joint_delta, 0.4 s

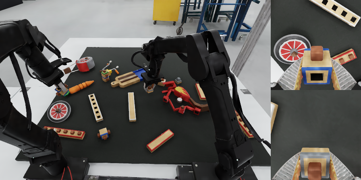R joints 30 131 109 -62 -6 -1, 398 -46 66, 3 13 -99, 51 -86 -10, 31. L joints 15 74 67 -72 11 48, 240 322 195, 21 -12 -97, -55 -84 -1, 31. Camera -195 -3 566, 75 4 -66, 4 -100 -1

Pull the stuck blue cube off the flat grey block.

R510540467568539521469 L500502518485511508469
